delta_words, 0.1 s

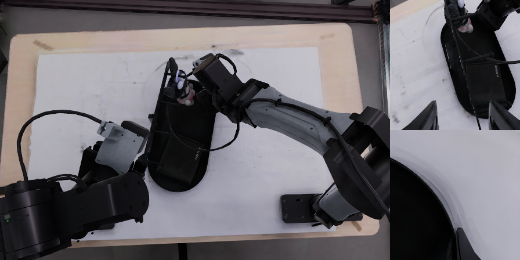R 42 775 248, -23 90 38, 87 1 50, 5. L -115 557 65, 26 78 57, 90 2 -43, 45. Camera 799, 0 98 19, 100 0 0

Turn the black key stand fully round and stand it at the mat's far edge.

R down 3 close 5 L right 6 down 14 near 3 tipnear 1 ccw 12 tipright 4 open 1
